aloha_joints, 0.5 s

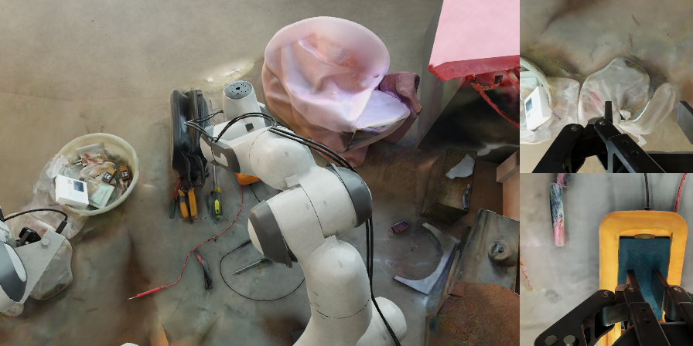R joints 16 27 -6 -114 3 136 -1, 578 -148 58, -9 -1 -100, -14 99 0, 19. L joints 26 -52 -4 -153 -1 107 -32, 284 382 342, 6 8 -99, -81 59 0, 63. Camera -10 -74 1315, 39 -8 -92, -20 -98 0
[0.448, -0.900, -0.072, -2.667, -0.012, 1.873, -0.552, 0.72, 0.286, 0.476, -0.102, -1.982, 0.056, 2.370, -0.011, 0.22]

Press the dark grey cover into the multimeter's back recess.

[0.448, -0.900, -0.072, -2.667, -0.012, 1.873, -0.552, 0.71, 0.281, 0.390, -0.115, -2.057, 0.067, 2.378, 0.021, 0.68]
